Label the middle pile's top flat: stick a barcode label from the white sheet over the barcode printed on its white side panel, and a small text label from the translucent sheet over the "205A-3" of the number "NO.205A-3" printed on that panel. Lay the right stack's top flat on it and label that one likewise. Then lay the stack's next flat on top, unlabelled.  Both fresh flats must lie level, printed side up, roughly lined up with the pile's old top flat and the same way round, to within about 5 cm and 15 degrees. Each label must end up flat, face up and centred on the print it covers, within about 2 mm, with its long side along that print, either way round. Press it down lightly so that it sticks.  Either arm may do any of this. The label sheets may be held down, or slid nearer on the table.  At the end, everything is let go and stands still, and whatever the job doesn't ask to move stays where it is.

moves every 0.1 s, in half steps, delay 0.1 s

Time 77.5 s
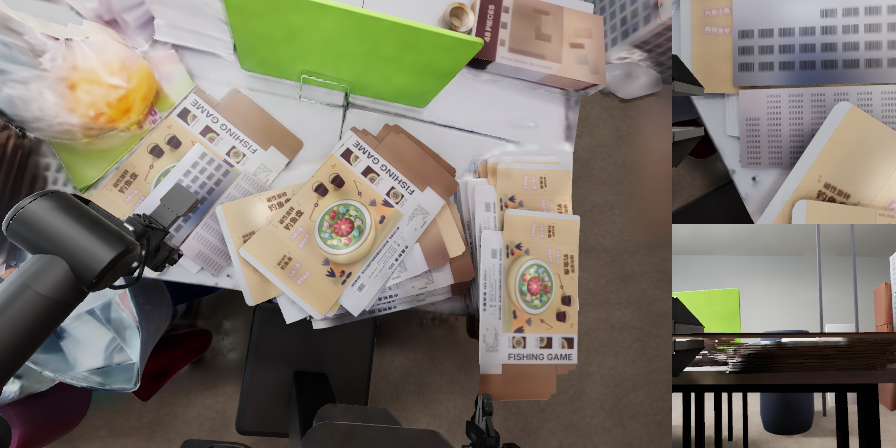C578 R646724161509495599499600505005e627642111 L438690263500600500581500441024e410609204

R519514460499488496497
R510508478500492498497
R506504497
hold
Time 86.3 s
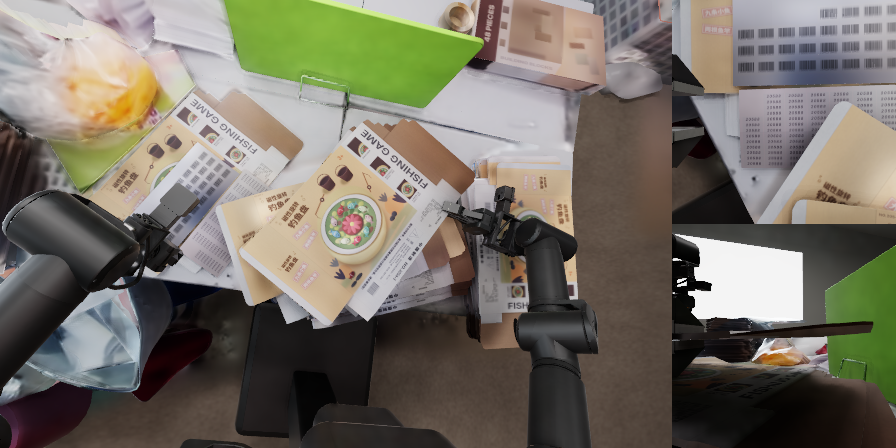C578 R605696295407500537500600500005e629643223 L438690263500600500581500441024e410609204

hold
hold
R498512498499500496497
R496524499499502494497
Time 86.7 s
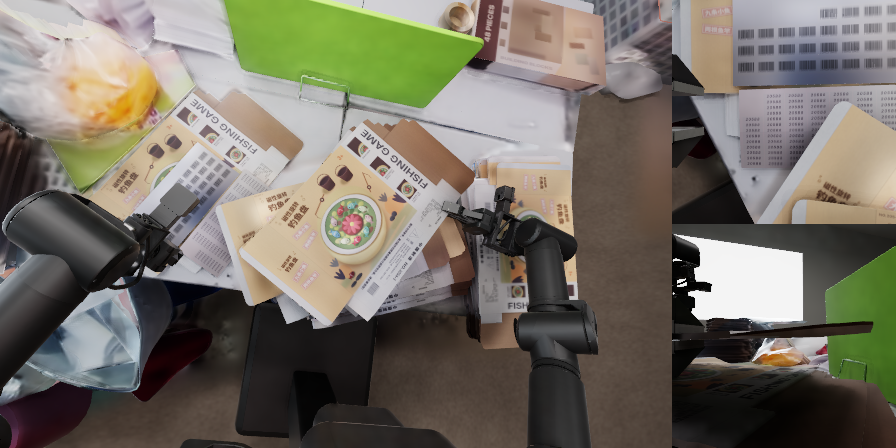C578 R604697295407500537500600500005e629644223 L438690263500600500581500441024e410609204

R498530498496502491497
R500530500494502489497
R500522500493500485514
R500518502493500481513
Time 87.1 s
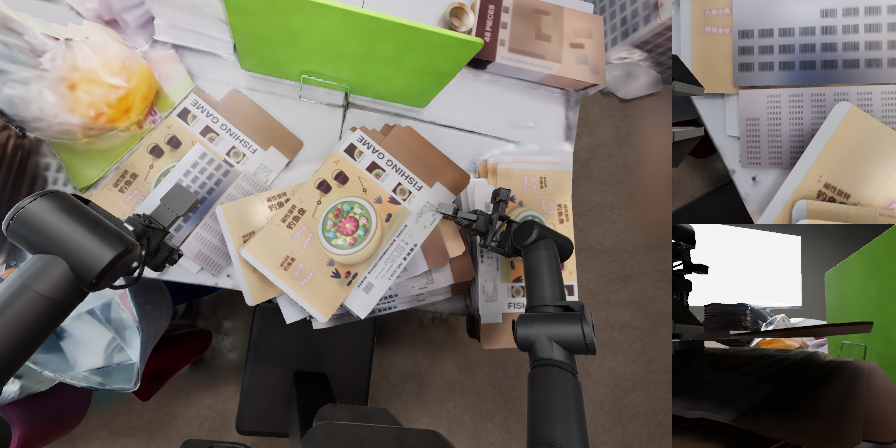C578 R604702294408508537508600496005e630645221 L438690263500600500581500441024e410609204

R502510500491500471518
R500510500485500462510
R502504500487500460513
R501502504487500462509
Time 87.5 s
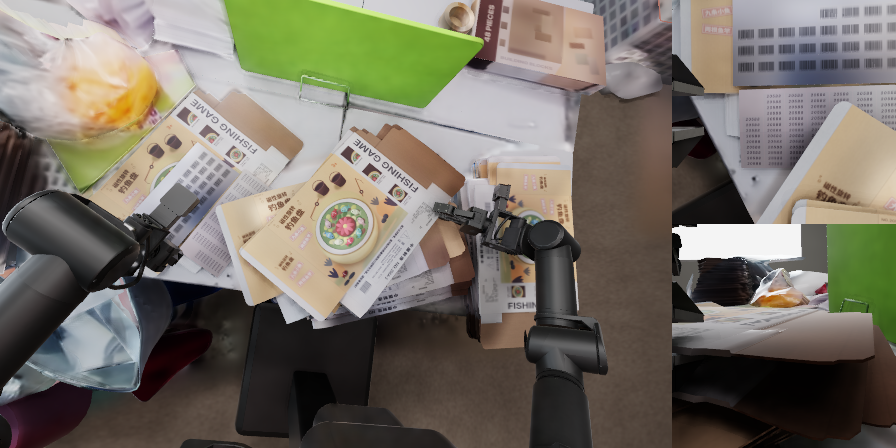C578 R603705295412533535530594487024e637647214 L438690263500600500581500441024e410609204

R506506499487500464510
R508504499488500466506
R525504491491502475500
R538500487496502487500e526486487
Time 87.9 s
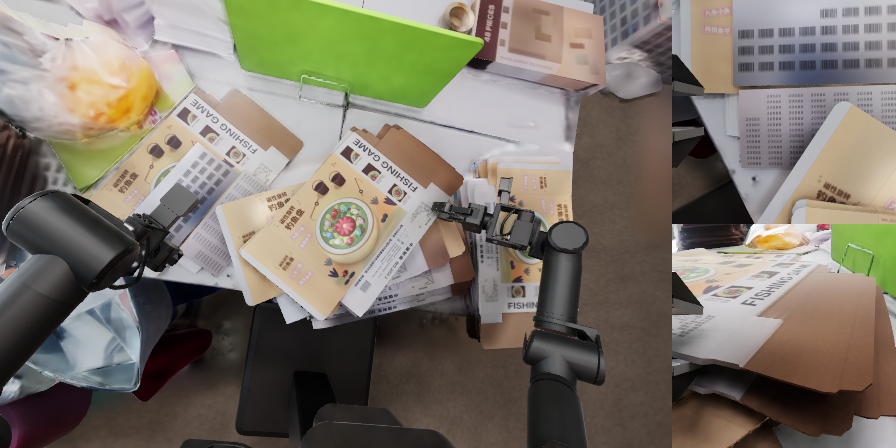C578 R604706294424557530553582479035e638649211 L438690263500600500581500441024e410609204

R550478483497502492500e540474483
R553460480496500491500
R555436480499500494515
R561422479500500498515
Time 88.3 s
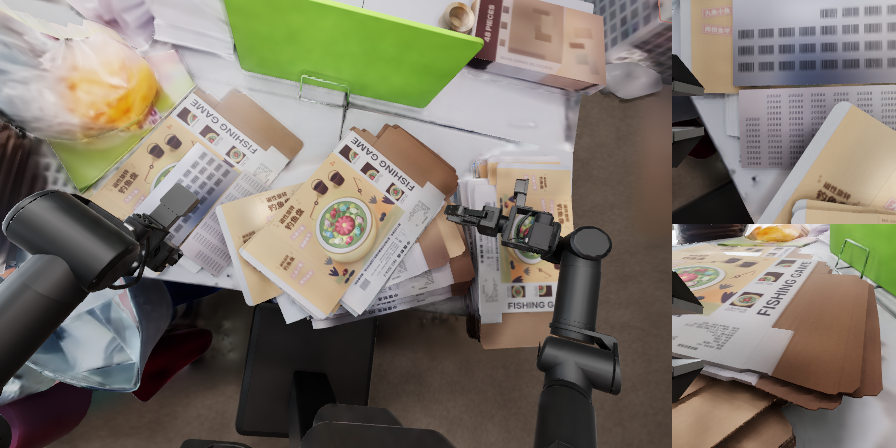C578 R611699291426561529556579477038e644646208 L438690263500600500581500441024e410609204

R545452490502502498510e530470488
R522488500e517484493
R505510495
R504506497
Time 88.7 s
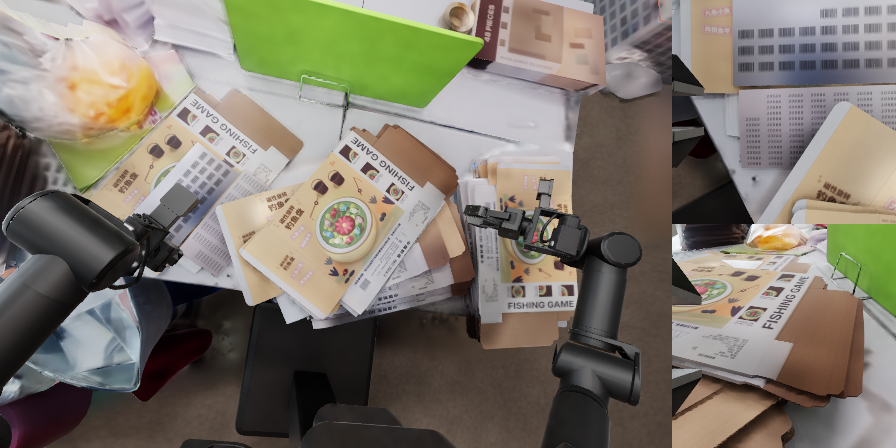C578 R617691289426561530556579478049e648642206 L438690263500600500581500441024e410609204

R506504499
R504504499
R504502499
hold
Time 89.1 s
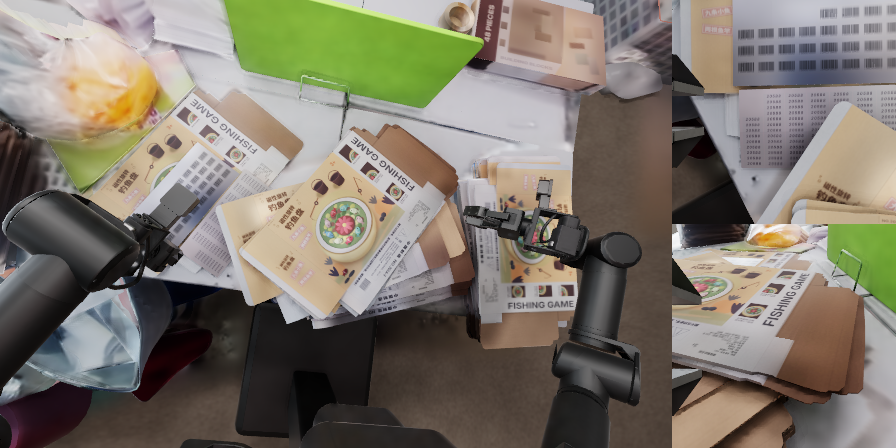C578 R618692289427561530557579477049e648642206 L438690263500600500581500441024e410609204

hold
hold
hold
hold
